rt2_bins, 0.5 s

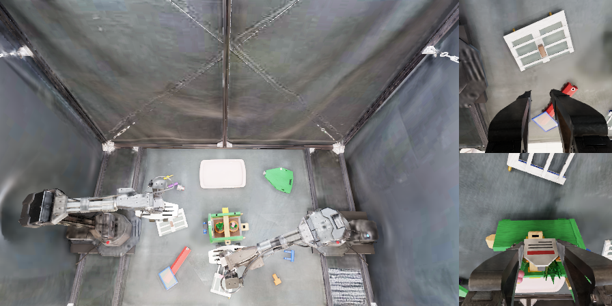R -80 -13 103, 27 3 -96, -9 100 1, 35. L 25 246 166, 0 0 -100, 0 -100 0, 21. Camera -208 8 1243, 44 -2 -90, 0 -100 3

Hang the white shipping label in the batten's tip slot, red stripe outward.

0 136 126 109 128 129 127 255 128 128 128 128 128 128 166
